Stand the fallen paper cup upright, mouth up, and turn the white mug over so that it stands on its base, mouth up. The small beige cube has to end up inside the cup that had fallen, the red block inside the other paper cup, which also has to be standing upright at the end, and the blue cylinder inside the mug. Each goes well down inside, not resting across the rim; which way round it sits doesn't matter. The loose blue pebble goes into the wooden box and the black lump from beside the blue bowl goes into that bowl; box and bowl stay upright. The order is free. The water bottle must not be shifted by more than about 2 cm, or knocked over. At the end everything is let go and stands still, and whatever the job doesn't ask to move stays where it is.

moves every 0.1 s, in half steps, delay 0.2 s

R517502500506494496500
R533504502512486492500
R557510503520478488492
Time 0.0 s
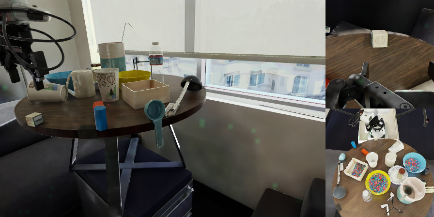C522 R407534379487598514408483535087e345468272

R573514500525472484492
R582518499528468483489
R585520501532464482495
R587522501534464483491
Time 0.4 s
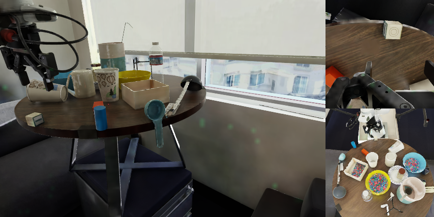C522 R417536380491597523404486523078e346468271

R587522503536462484500
R586522505535462486491
R587522508535462486495
R584522511534464490491
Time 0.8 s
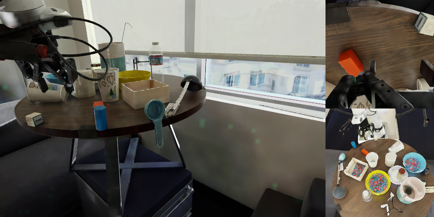C522 R430539380493592539401491504068e351469268

R577522510529468492495
R569516509524472492500
R550508509516480493500
R545506506513484494495
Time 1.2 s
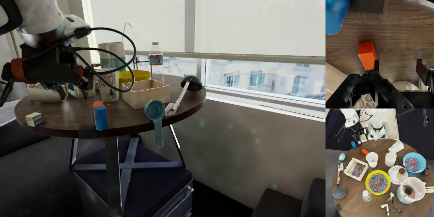C522 R441543381489583554401495487059e360469265

R540504507510486495495
R539504504510486495495
R536504505510488497500
R535504505510488497500
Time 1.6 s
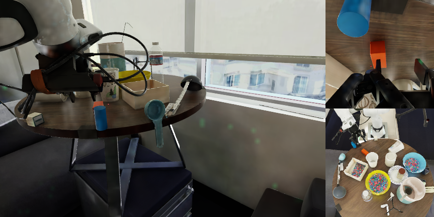C522 R445544381487581557402497482054e365469264

R532504506510490497500
R532502506510490497500
R529502507510490497500
R525500507507492498500
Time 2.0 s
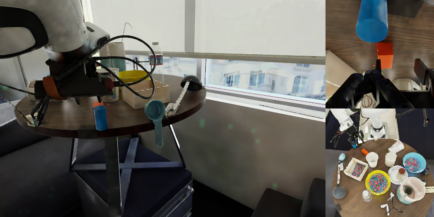C522 R448545381485579560403498478054e370470264

R519498507505494498500
R515496506505496498500
R513496505
R511496504
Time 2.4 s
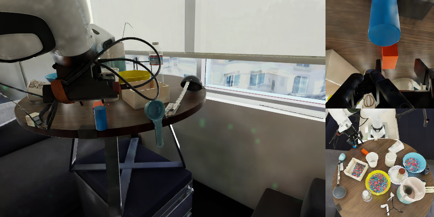C522 R450545381484577561403499476054e372470263

R511496504
R509498505
R507498505
R503500503
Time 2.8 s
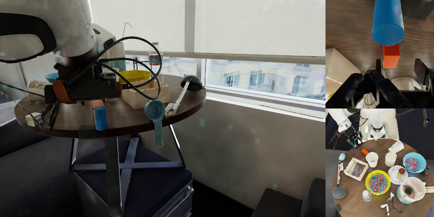C522 R451545382484576562403500475054e373470263

hold
hold
hold
hold
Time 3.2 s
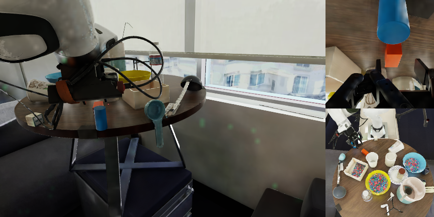C522 R451545382484576562403500474054e374470264

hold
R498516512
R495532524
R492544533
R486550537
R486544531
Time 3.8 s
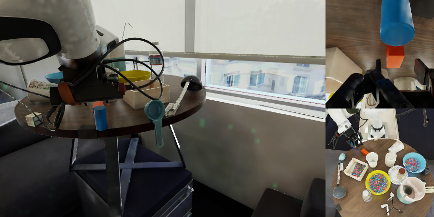C522 R452547384484576563403501475054e376469265

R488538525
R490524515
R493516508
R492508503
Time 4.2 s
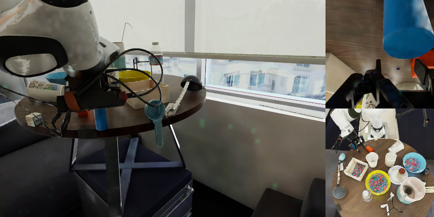C522 R451553389484577562403500475054e381467267

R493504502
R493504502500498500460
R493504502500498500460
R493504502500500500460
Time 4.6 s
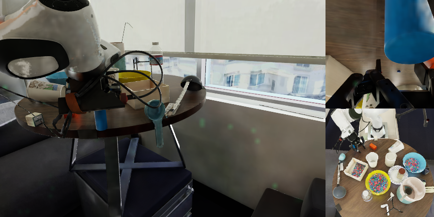C522 R451554389484577562403500474045e381467268

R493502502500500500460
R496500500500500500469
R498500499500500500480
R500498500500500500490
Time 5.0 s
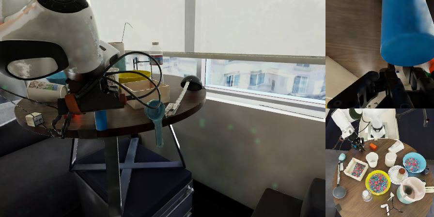C522 R450554389483577562403500474010e381467268

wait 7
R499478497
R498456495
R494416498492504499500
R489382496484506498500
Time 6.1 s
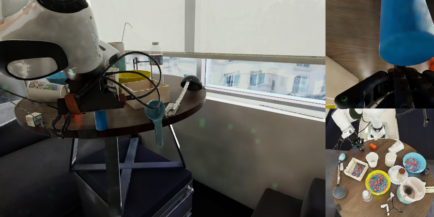C522 R450553390484577562404501474000e380467268

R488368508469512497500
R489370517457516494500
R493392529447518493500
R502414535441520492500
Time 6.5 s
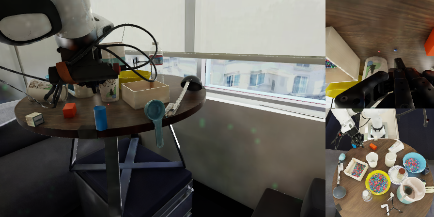C522 R448534392488582556403502476000e375464270

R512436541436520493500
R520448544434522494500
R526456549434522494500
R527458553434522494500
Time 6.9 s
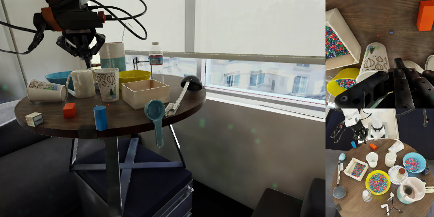C522 R445520399495593535401501483000e373456282

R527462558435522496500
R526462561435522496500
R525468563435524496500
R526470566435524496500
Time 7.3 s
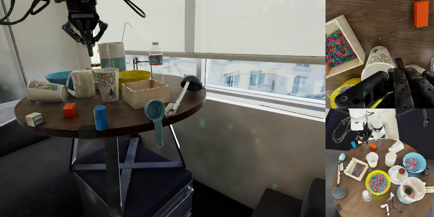C522 R446513408498600505400499492000e377448306

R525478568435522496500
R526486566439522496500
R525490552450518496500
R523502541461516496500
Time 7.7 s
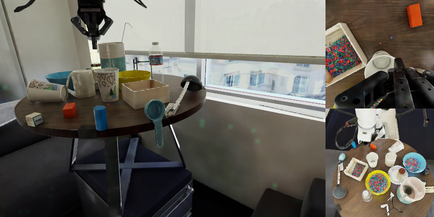C522 R447511415498598481400498499000e381446327

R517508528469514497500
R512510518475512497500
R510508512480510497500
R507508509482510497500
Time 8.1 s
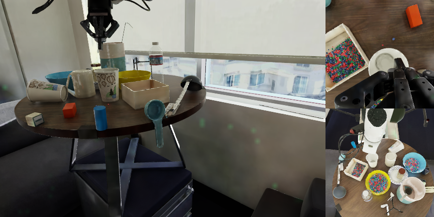C522 R448513421497594467400498503000e384449344

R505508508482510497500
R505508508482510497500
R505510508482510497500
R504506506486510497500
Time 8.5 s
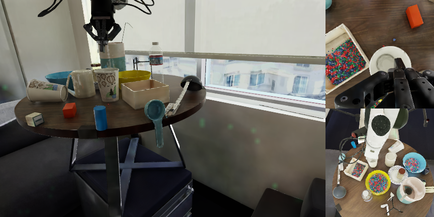C522 R449515423497592461400498505000e385451350

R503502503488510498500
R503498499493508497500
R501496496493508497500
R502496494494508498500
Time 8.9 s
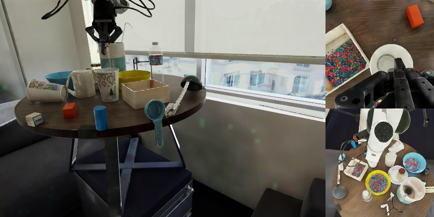C522 R449516424497591459400499505000e386452354

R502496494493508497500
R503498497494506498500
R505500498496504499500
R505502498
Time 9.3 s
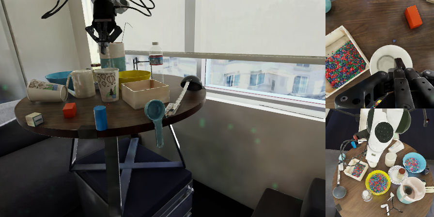C522 R449516424496590457400499508000e386453354

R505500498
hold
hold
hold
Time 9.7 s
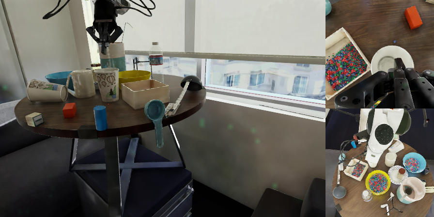C522 R450516424496590456400500509000e386453355

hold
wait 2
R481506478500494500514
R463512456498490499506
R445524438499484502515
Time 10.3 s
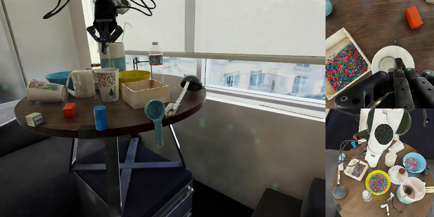C522 R450516424496590456400500509003e386453354

R432534427502480501507
R430540426504476501509
R428552425504474500514
R428560425504472500514
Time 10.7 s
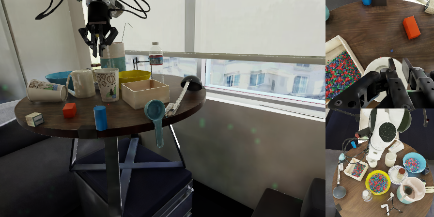C522 R444518416499588452400500502018e383450347

R428568425506472500513
R444554444506478500500
R448558446506478500514
R449564448506476500514
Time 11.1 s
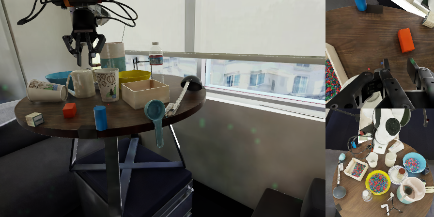C522 R434526407505587451401500490034e380446334

R447570449506474500510
R454562457506478502500
R464558467506482502508
R473556477507484503508
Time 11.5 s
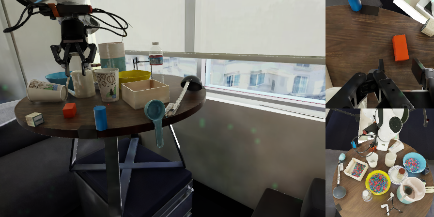C522 R429533401509587451402500482045e378445327

R479554483507486503506
R482550487507488503500
R483542489506488502500
R484534492506490502500
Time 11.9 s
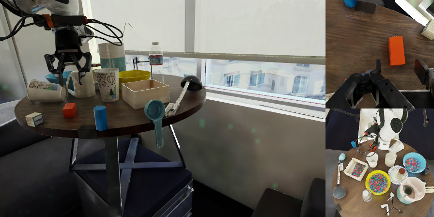C522 R427540399511587452402500478054e377445324

R484530492506490502500
R486530492506490502500
R486530492506490502500
R485528494506490502500
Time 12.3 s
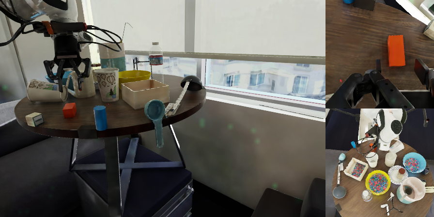C522 R426543398512587452403500476054e377445324

R485522494507492503500
R487516495507492503500
R489512496507494503500
R489510496506494502500
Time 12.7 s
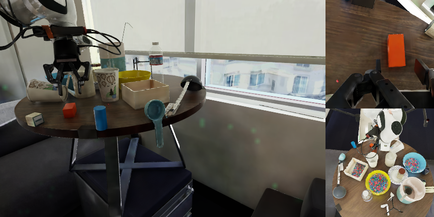C522 R426545398513587452403500475054e377445324

R489510496506494502500
R489510496506494502500
R491508496506494502500
R493506495504496501500
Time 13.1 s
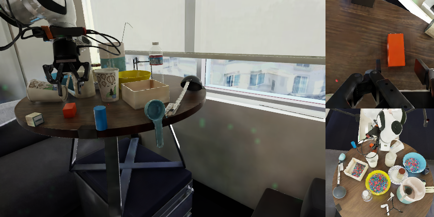C522 R425546398513587453403500474054e377445323

R497502497
hold
hold
hold
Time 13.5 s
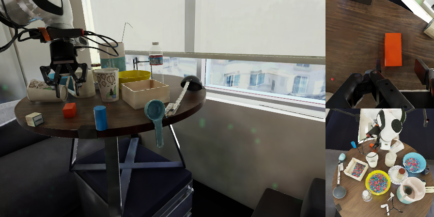C522 R424546397513588455404500472054e377445321

hold
hold
hold
hold
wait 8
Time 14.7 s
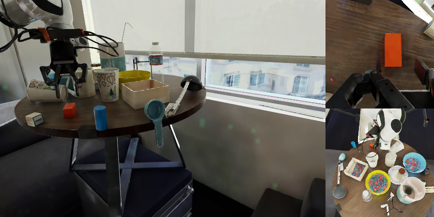C522 R424547397513588455404500472054e377445320

hold
hold
hold
hold
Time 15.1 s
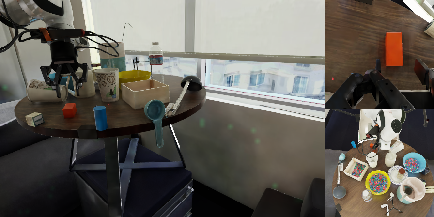C522 R425546397513588455404500472054e377445321

hold
R504520489
R508540479
R510550474
R509554471
R504540478
R502526484
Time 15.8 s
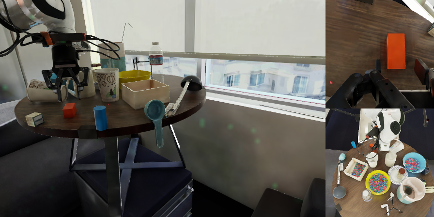C522 R426552395513588454404500472054e378445322

R502514490
R501508492
R500508494504502500460
R501508492504502500460
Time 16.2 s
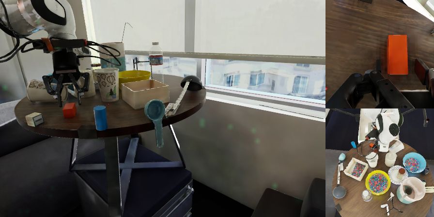C522 R426553394513587453404499472054e378445322

R501506492504502500460
R498502493502502501460
R498498495502502501469
R496498499502500501472
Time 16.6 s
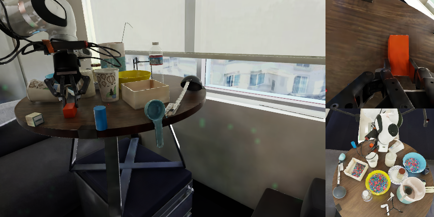C522 R426554394513588454404500473028e378445322

R496498500502500501472
R496498500500500500472
hold
hold
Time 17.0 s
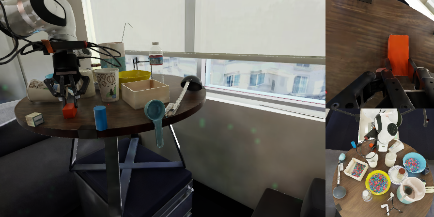C522 R426554393513588455404500473028e378445321

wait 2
R501480503502502501490
R503462503
R512432518516506504490
R518408531527510508490
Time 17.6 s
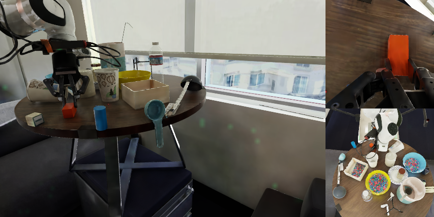C522 R426553393513589456404500472028e377445319

R525396540538514512490
R529394541544514515490
R532400545547512516490
R533410549550510515490
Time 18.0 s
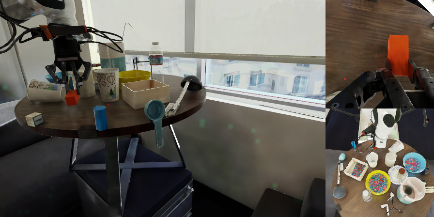C522 R430539400508596473402503481028e376446311

R533418553551510513490
R533424553549508512490
R534428556550508510490
R534432556550508510490
